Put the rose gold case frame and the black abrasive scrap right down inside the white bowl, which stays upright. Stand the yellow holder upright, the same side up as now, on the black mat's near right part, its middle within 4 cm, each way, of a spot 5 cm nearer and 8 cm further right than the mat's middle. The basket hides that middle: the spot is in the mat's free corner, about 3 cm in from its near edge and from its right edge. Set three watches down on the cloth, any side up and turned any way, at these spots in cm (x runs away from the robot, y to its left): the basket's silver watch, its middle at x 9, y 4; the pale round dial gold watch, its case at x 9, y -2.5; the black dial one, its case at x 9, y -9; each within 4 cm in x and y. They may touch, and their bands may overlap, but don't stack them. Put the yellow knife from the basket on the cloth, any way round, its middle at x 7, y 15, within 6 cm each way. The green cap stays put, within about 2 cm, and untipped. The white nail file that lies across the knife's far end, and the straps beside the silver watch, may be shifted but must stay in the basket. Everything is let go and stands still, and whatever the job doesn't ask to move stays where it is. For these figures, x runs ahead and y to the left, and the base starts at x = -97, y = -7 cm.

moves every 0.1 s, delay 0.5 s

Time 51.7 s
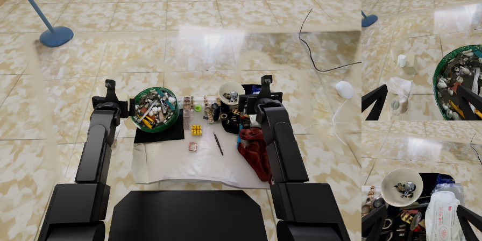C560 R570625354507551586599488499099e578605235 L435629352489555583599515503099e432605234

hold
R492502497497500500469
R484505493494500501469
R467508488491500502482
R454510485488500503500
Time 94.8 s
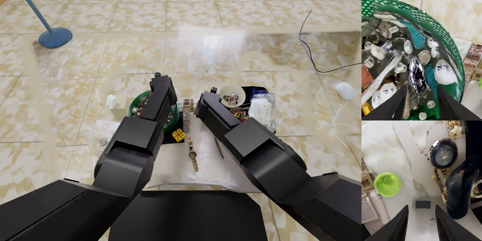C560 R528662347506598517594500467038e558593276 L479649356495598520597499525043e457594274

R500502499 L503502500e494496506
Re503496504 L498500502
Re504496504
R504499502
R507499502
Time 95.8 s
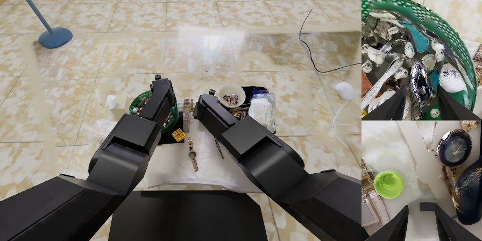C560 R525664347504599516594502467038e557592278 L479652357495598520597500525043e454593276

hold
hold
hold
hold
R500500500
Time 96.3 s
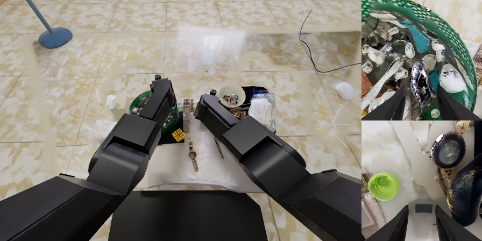C560 R527664347505599516594500467038e558592278 L478652357495598520597500525043e454593277

hold
R500501500
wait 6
R499500500
R499501500
hold
hold
hold
hold
R500501499499500500495 L500500500499500500495
R500501499499500500495 L500500500499500499495
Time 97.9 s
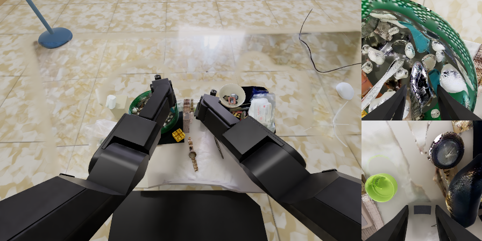C560 R527665347506598517594500467038e558592278 L478652357495598520597500525043e454593277

R500501499500500500495 L500500500500500500495
R500501498500500500495 L500500499500500500495
R500501497499500501495 L500500499500500500495
R499501497499500501495 L500500500500500500495
R498500499500500500495 L500500500500500499495
R498500499500500500495 L500500499500500500495
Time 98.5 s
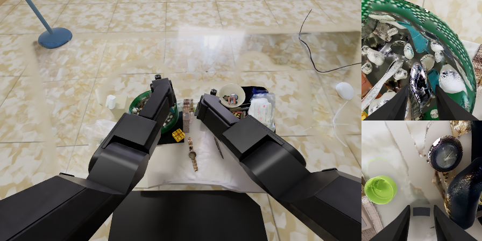C560 R528665347506598517594500467032e558591278 L478652357495598520597500524038e454592277

R500500499500500501495 L500500499500500500495
R500500500500500501495 L500499500500500500508
R499499500500500500495
R498499500500500500495
R499499500500500500495
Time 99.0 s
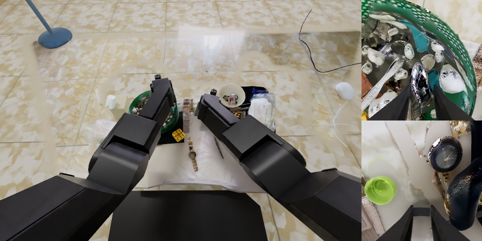C560 R528665347506598517594500467022e558591278 L478652357495598520597500525033e454592277

R500499500500500500508
hold
hold
hold
R501490501 L500489501502500500500
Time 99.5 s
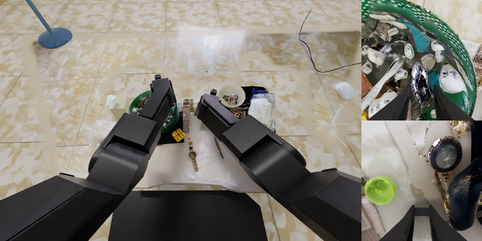C560 R528665347506598517594500467020e558591278 L478652357495598520597500525032e454592277

R502480502 L500479501
R507461510506495500500 L502466498506501501500
R513448515510491498500 L505457494509502502500
R520449519517485497500 L512469476510504500500
R520457521521479497500 L516483461509506500500e484519464
R531468525518480496500 L520496441507507500500e483522452
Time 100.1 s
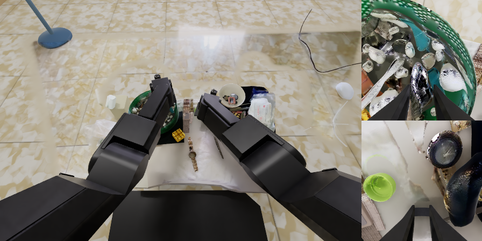C560 R527662346505599513594500466020e561591278 L478649356495598519597500526032e453594275

R541475532515484496500 L521498436508509501500
R547484539508493498500 L524495434509509500500
R549489546503499498500 L527494434508509499500
R548496547501503498500 L522501441505508498500
R545506537499504498500 L518510447502507498500
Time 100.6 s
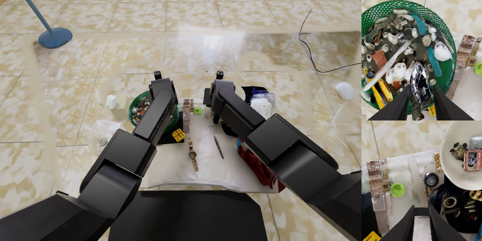C560 R536641357501592539600502493020e576588278 L481639342493595531598501520033e448600261

R533525518498504498500 L510526465496505499500
R521535507497503498500 L506538479491504499500
R506534498497502500500 L501540491489503500500
R499526499 L498536495490501501500
R499515501 L497524501494500501500
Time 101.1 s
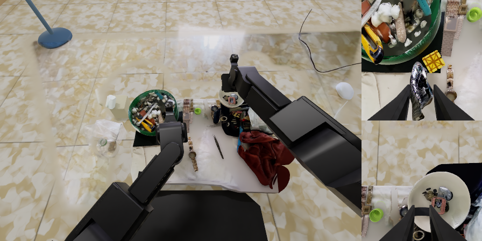C560 R553638376497588547600501504020e584580283 L490641312497592540600500508033e444607238

R502511501 L500516505497500500500
R502504503 L502509507
R500500503 L502507507
R498496504 L505502506
R497496503 L505499505
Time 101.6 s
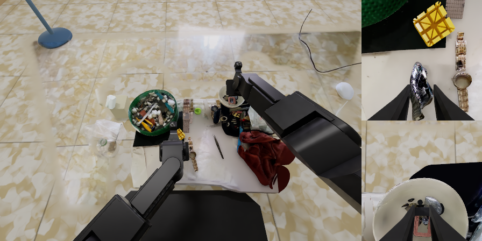C560 R559652377500589546600500501020e581578287 L491659303499597525600500503033e444608233

R497496503 L505498505
R498497503 L505498505
R499497502 L505498505
L505498504
L505498504
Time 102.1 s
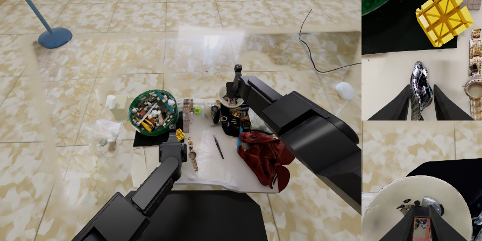C560 R560653377500589545600499500020e580578288 L490663304499597525600501502033e444608234

L504498502
L502498502
L501498501
L501498501
L501498501
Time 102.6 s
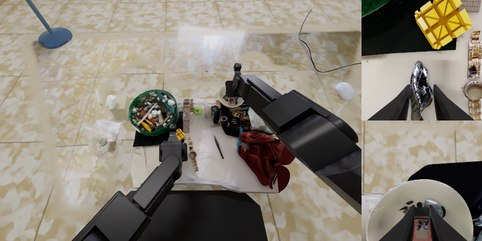C560 R559652378500589546600500500020e579578288 L491663305499597525600500503033e444608234

L501498501
L501498501
L500498501
hold
R501500500499500500516 L500499501500500500518
R500500500499500500516 L500499500500500500518
R501500500500500500510 L500499500500500500511
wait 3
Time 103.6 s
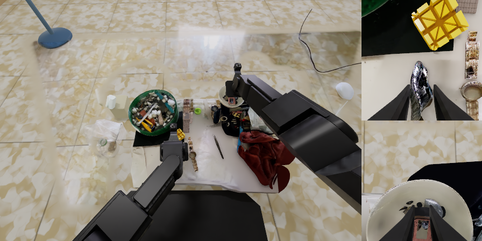C560 R559652378500589546600500500026e579578288 L491663305499597525600500503039e445608234

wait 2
R501491500 L500491499502498501500
R501481501 L500482500505496501500
R494464501501502500500 L503464499509495500500
R490455498500504500500 L504453495511493500500
R476466492499509501500 L499452500510489499500
R469483485497514500500 L491455509509485498500
